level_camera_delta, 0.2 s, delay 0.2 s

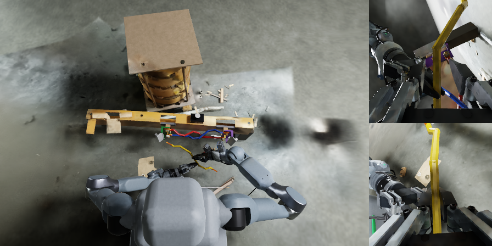R 72 1279 248, -81 58 5, 45 57 69, 12. L 91 1300 209, 93 2 37, -17 91 38, 36. Camera 1546, 1 93 36, 100 -1 0

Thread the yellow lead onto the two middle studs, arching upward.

R500500500500500500488 L509499503501500500464
